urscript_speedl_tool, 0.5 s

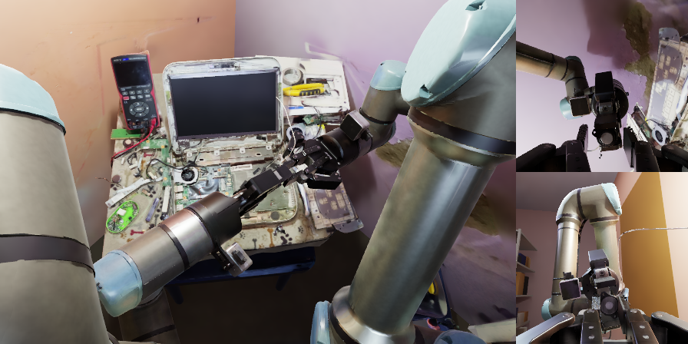R 94 568 284, -76 -32 -57, -60 0 80, 21. L 78 560 272, 74 22 63, -28 96 0, 39. Camera 767, 7 89 45, 100 -8 0

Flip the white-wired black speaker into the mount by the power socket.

speedl(in_tool([0.001, 0.000, 0.000, 0.00, 0.00, 0.00]), a=5) # right
rq_move(254) # right
speedl(in_tool([-0.001, 0.000, 0.002, -0.01, 0.00, 0.01]), a=5) # left
rq_move(254) # left
